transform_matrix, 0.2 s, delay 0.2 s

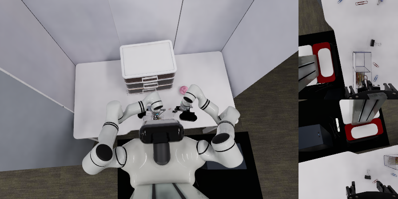R 266 -180 139, 0 -1 -100, 19 98 0, 58. L 254 -5 101, 0 -1 -100, 99 -11 0, 9. Camera -20 41 1324, 31 -1 -95, -7 -100 -1
right matrix: -0.982 0.186 0.000 0.266 0.186 0.982 -0.005 -0.180 -0.001 -0.005 -1.000 0.139; gripper: 0.058
left matrix: 0.111 0.994 -0.003 0.254 0.994 -0.111 -0.006 -0.005 -0.006 -0.003 -1.000 0.101; gripper: 0.009

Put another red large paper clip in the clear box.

right matrix: -0.983 0.186 0.000 0.265 0.186 0.983 -0.005 -0.180 0.000 -0.005 -1.000 0.139
left matrix: 0.155 0.988 -0.004 0.248 0.988 -0.155 -0.005 -0.021 -0.006 -0.003 -1.000 0.095; gripper: 0.004
